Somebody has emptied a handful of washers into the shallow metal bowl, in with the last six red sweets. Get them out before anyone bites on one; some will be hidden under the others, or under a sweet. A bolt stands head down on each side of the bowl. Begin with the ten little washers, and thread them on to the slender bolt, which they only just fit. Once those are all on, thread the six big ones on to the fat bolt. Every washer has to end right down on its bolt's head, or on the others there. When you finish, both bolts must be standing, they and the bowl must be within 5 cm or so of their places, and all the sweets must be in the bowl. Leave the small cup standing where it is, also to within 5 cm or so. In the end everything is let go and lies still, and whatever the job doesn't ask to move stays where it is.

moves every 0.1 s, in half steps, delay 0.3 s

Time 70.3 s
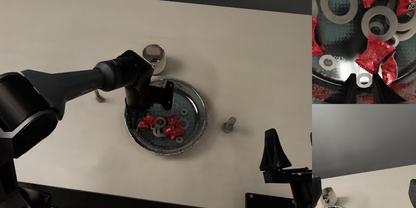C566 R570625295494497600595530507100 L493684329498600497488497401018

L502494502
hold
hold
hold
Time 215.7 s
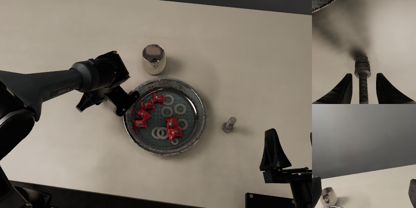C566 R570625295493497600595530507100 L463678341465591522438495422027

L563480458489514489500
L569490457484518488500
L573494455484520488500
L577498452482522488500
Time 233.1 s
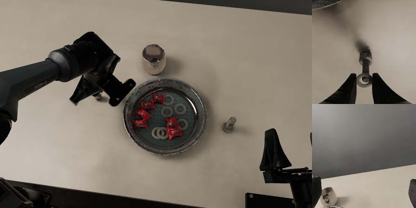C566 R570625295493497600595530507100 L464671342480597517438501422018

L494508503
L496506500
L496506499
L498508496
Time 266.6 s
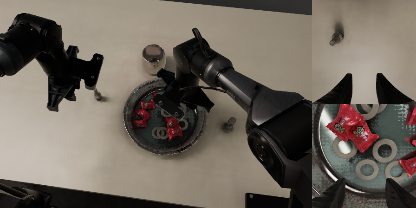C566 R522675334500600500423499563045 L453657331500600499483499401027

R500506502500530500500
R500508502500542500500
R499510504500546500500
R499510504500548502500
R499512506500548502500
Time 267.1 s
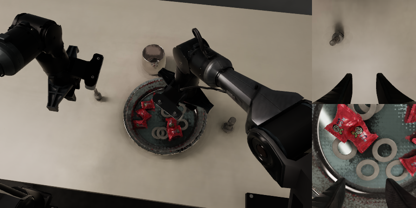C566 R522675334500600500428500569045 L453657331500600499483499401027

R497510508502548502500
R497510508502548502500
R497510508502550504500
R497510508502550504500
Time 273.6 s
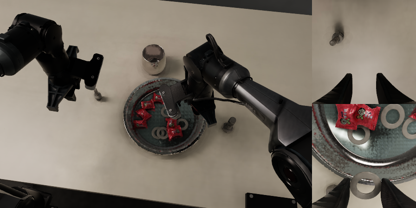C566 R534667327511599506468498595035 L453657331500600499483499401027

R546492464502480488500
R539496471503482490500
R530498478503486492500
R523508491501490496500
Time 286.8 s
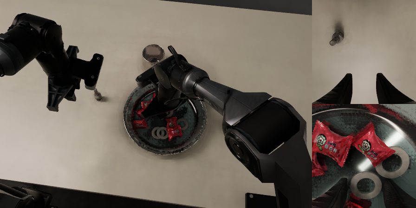C566 R513686332501600500581499559040 L453657331500600499483499401027

R502506498
R502506498498500498490
R502506498498500498490
R502506498498500498493
R504506498498500498494
R502506498498500500494
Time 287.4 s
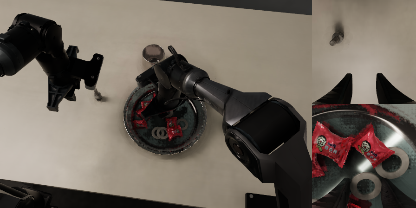C566 R513686333500600501581499559035 L453657331500600499483499401027

R502506498498500500504
R502506498
R504498498
R504490498
R504472498
R503454496
R502456498
R500458502
R497464508
R497468508
R497468508
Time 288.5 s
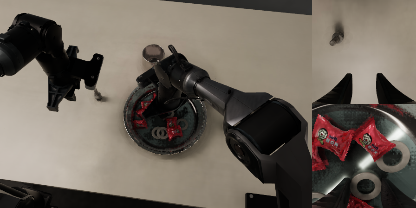C566 R514685331502600498581500558035 L453657331500600499483499401027

R497468508
R497474508
R499484506
R502494504
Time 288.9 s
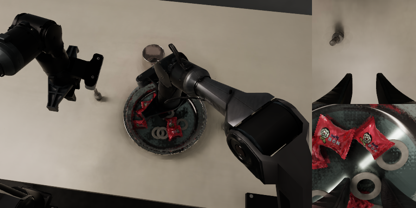C566 R514684331501600499581500558035 L453657331500600499483499401027

hold
hold
hold
hold
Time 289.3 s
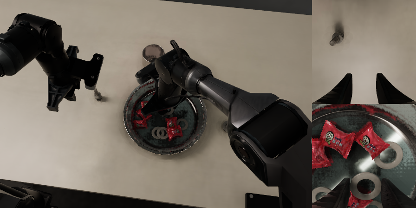C566 R514681332500600500581500558035 L453657331500600499483499401027

hold
R500482500501484496500
R502466498503470494500
R507454495503458492500
R513452490505452491500
R524460485503450490500
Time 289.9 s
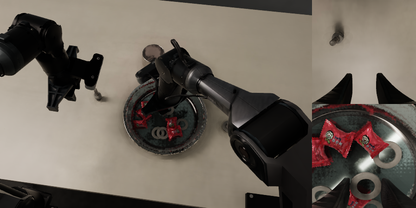C566 R514680332501600500580500561035 L453657331500600499483499401027

R532470482502450488500
R541484475500450486500
R549492474500452486500
R551496473500452486500
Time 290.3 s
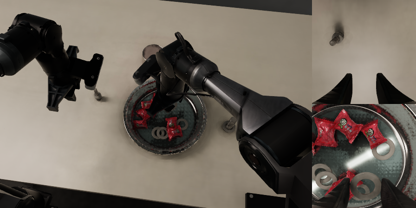C566 R516671332503600503563496578035 L453657331500600499483499401027

R554496477500452488500
R554496479500452488500
R552496481500452488500
R550496484500452488500
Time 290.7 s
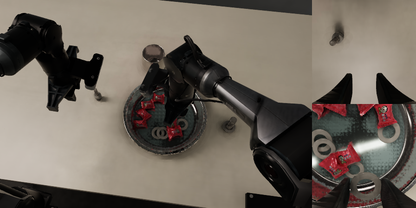C566 R522669327508600503540494592035 L453657331500600499483499401027

R550498484500452488500
R550498484500452488500
R550496484500452488500
R550496484500452486500
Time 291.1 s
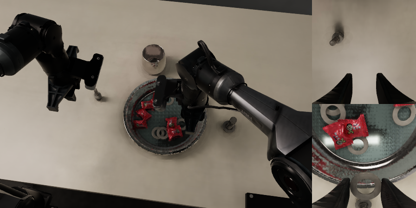C566 R530667324512599504515494599035 L453657331500600499483499401027

R550496482498452486500
R550498482498452486500
R550496482496452486500
R548496484496454486500
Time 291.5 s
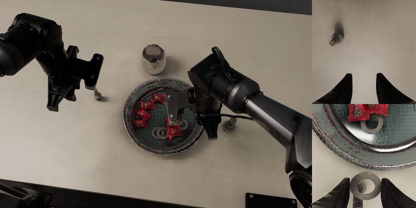C566 R538665320516598507489495599035 L453657331500600499483499401027

R544498484497458488500
R537500487497466490500
R528508497499480494500
R523516505501490496500
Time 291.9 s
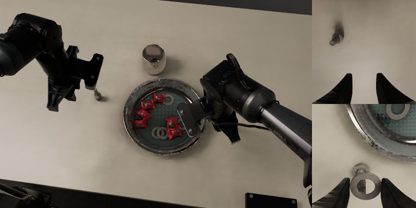C566 R546663317520598509461499592035 L453657331500600499483499401027

R519518510
R515516508
R513518506
R513520506
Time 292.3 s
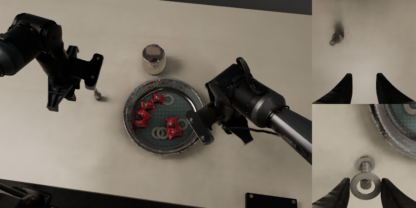C566 R549663316520597510455500589035 L453657331500600499483499401027

R515522506
R515522504
R510520503
R508516501
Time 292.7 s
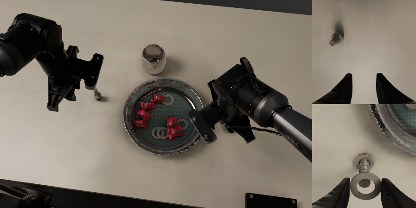C566 R551664318520597512454499589035 L453657331500600499483499401027

R506514499
R506514499
R506514499
R506514499
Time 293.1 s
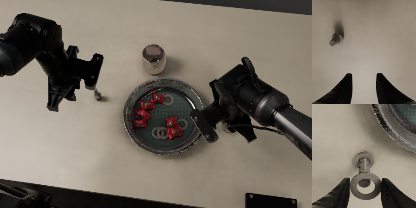C566 R551665318520597512454499589035 L453657331500600499483499401027

R504512500
R502506500
hold
hold
hold
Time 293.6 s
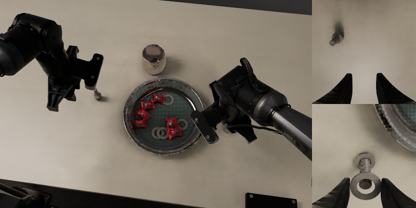C566 R552667318521597511454500589035 L453657331500600499483499401027

R504504501
R506510503
R509510505
R509510507
R511510507
R509508505
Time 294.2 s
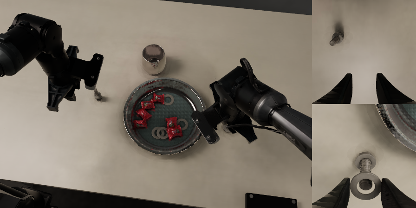C566 R553668318521597511454500589035 L453657331500600499483499401027

R507508505
R507506505
R507506505
R507506505
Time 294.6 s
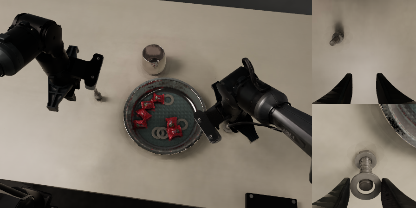C566 R554669319521597511454500589035 L453657331500600499483499401027

R506508503
R506508503
R506504503
R502502502
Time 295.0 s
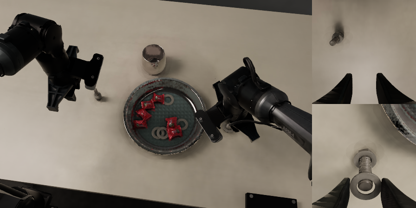C566 R555670320521597511454500589035 L453657331500600499483499401027

R500504500
R498506498
R498510498
R498512498
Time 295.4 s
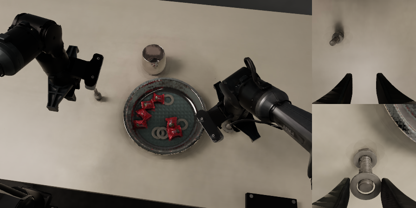C566 R556671320521597511453500588035 L453657331500600499483499401027

R498510500
R498506500
hold
hold
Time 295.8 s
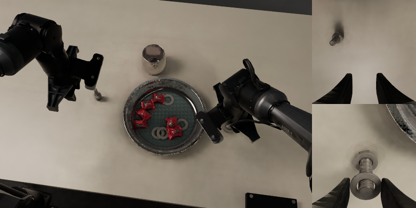C566 R556673320521597511453500588035 L453657331500600499483499401027

hold
hold
hold
hold
hold
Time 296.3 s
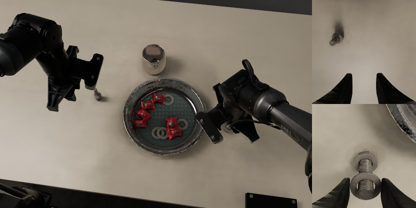C566 R556673320521597511453500588035 L453657331500600499483499401027

R498506498
R498514500
R498524500
R498528500
R498528500
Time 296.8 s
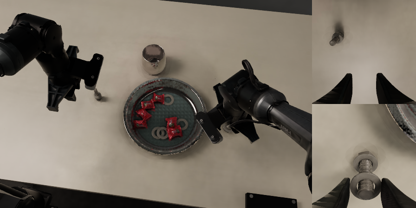C566 R556674320521597511454500589035 L453657331500600499483499401027

R498526502
R498516502500500500514
R498508502500500500508
hold
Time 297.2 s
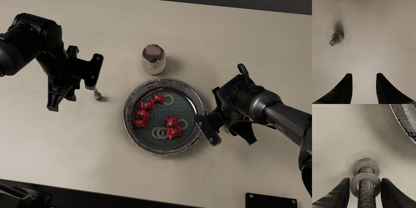C566 R556678320521597511454500589035 L453657331500600499483499401027

hold
hold
hold
hold
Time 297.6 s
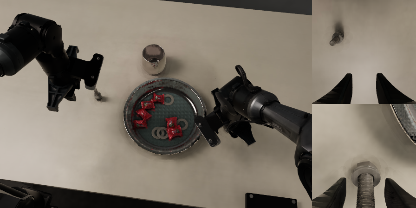C566 R556680320521597511454500589043 L453657331500600499483499401027

R491478495
R483458492
R462440489
R446430485
R434450504497500508500
R429474525494500513500
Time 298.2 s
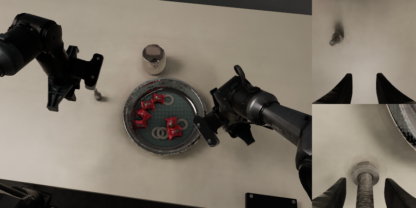C566 R554676320522597512452500588043 L453657331500600499483499401027

R430492537494498513500
R431504541492496513500
R429506543489496511500
R431506543490494513500
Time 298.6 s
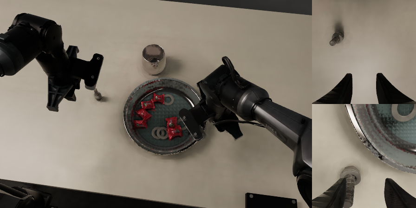C566 R543670323517598511453498588043 L453657331500600499483499401027

R429504541490494513500
R429504541492494513500
R432502539492496513500
R453500524493496509500
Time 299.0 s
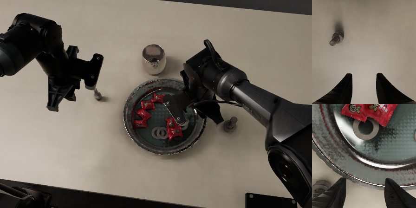C566 R532673331511599507450499587043 L453657331500600499483499401027

R460500519493496507500
R464498517495496507500
R466498518495496507500
R469496514497496506500
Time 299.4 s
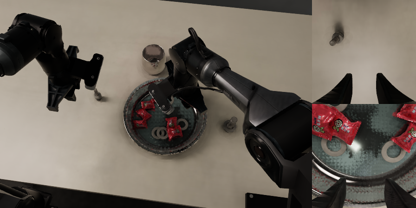C566 R523674337506600505449499586043 L453657331500600499483499401027

R475496511497498506500
R479496507497498506500
R481496506497498506500
R481494506497498504500
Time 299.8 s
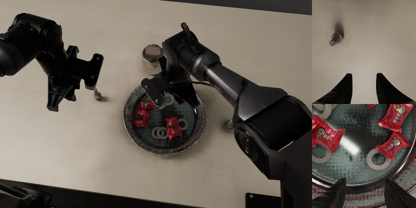C566 R519675340504600504448499585043 L453657331500600499483499401027

R481494508497498504500
R483494506497498504500
R488494501
R492492497
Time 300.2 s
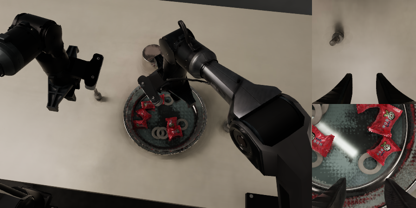C566 R516675342502600503447498585043 L453657331500600499483499401027

R496492497
R496492497
R496492497
R496492497
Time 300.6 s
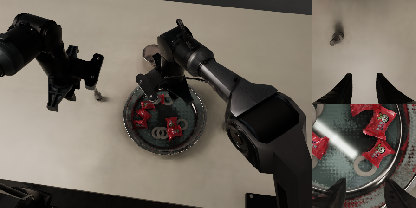C566 R515676343501600503447498585043 L453657331500600499483499401027

R496494499
R498494498
R498496500
hold
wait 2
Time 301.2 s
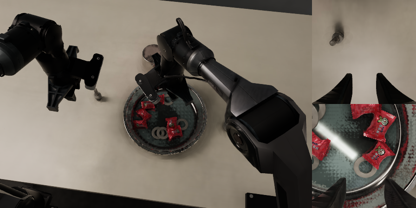C566 R514675342500600502447499585043 L453657331500600499483499401027

hold
R500510500
R498520500
R498530500
R498538500498498498500
R498542500
R498542500
R496540502
R498542500
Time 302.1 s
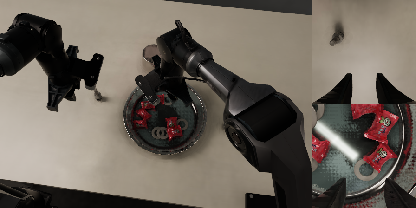C566 R514679342501600500446500584043 L453657331500600499483499401027

R500536500
R500530500
R498524500
R500520500
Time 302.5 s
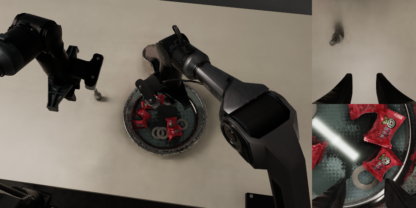C566 R514683342501600500446500584043 L453657331500600499483499401027

R500518498
R500516498
R500514498
R500512498
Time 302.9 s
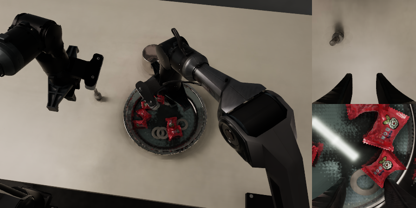C566 R514685343501600500446500584043 L453657331500600499483499401027

R500512498
R500512498
R500510498500500500485
R500510498500500500485
R501510494498500500492
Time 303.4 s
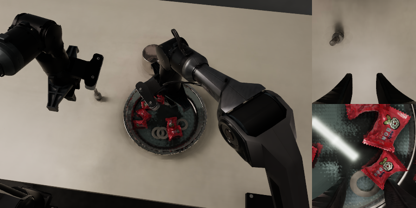C566 R514686343501600500446500584043 L453657331500600499483499401027

R503508494498500498493
R503508494498500498493
R503508494498502498493
R503508494498502498504
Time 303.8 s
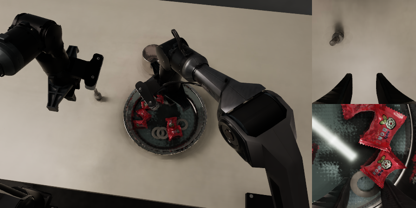C566 R513686343500600502446498584035 L453657331500600499483499401027

R503508494
R513502490498500498490
R520496485
R524492483496500499504
R526488485
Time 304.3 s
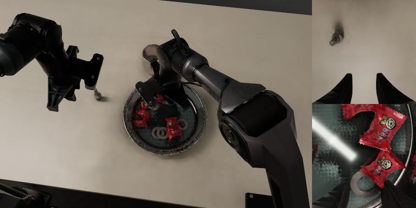C566 R513686343499600502446498584035 L453657331500600499483499401027

R521472491
R516458498
R510458503
R507462507
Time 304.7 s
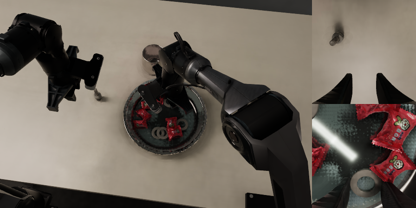C566 R515686341500600501445499584035 L453657331500600499483499401027

R503468512
R504472514504502501500
R502472514506502501500
R501476512
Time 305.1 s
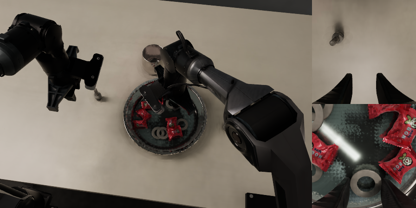C566 R517684339501600499445502584035 L453657331500600499483499401027

R503486508
R502494504
hold
hold
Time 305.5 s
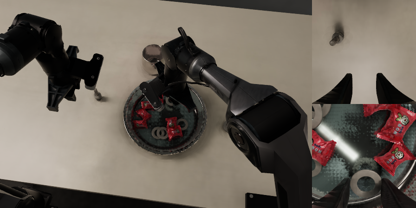C566 R516681341500600501446499584035 L453657331500600499483499401027

hold
R507470495501502496500
R515438488505504491500
R535434473507506489500
R549446460507506489500
R553470453505504489500
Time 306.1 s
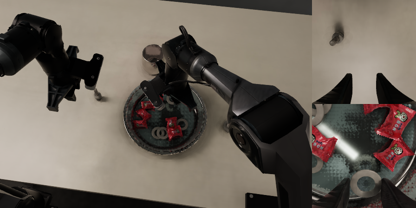C566 R518679340501600501446500584035 L453657331500600499483499401027

R560486448502502488500
R564492450504504487500
R561494456507504489500
R563492458509504491500
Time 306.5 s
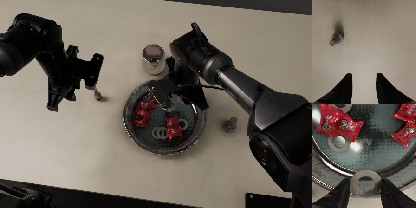C566 R525669335507600505449500586035 L453657331500600499483499401027

R565492458509504491500
R561492458507504491500
R560492460507504491500
R554494463507502491500
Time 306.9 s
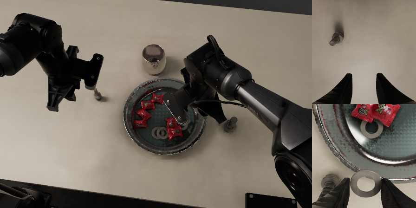C566 R536666326514599507451501587035 L453657331500600499483499401027

R548496468507502493500
R539498475505502493500
R528500482
R521508493
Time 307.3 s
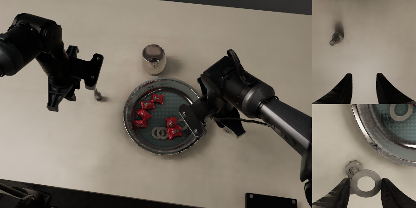C566 R546663319519598510453500588035 L453657331500600499483499401027

R518516502
R515520506
R511518507
R509520505
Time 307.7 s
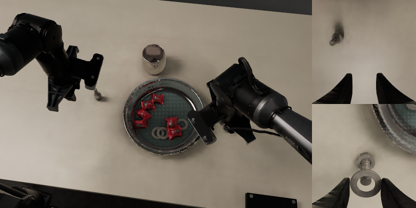C566 R551663317522597511454500589035 L453657331500600499483499401027

R511522505
R513524504
R511524505
R506520503
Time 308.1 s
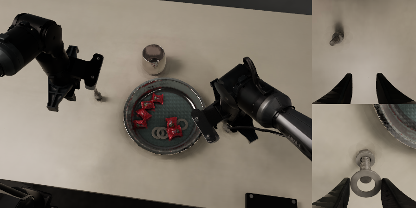C566 R552663318521597513455498589035 L453657331500600499483499401027

R502516500
R500516498
R500514498
R502514498
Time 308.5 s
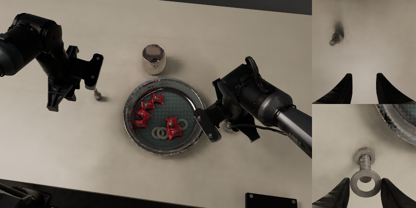C566 R553665319521597513455498589035 L453657331500600499483499401027

R500512498
R500508498
hold
hold
